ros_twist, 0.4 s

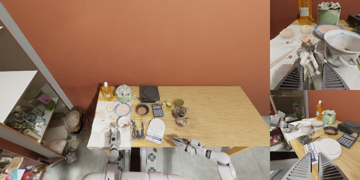R 312 -321 176, 51 72 -47, 82 -57 0, 19. L 423 197 31, 83 12 -54, 15 -99 0, 54. Camera -44 -5 1241, 64 2 -77, 2 -100 0

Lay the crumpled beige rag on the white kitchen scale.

right_twist: {linear: {x: 0.000, y: 0.000, z: 0.000}, angular: {x: 0.00, y: 0.00, z: 0.00}}
right_gripper: {position: 0.020}
left_twist: {linear: {x: 0.000, y: 0.000, z: -0.001}, angular: {x: 0.00, y: 0.00, z: 0.00}}
left_gripper: {position: 0.040}
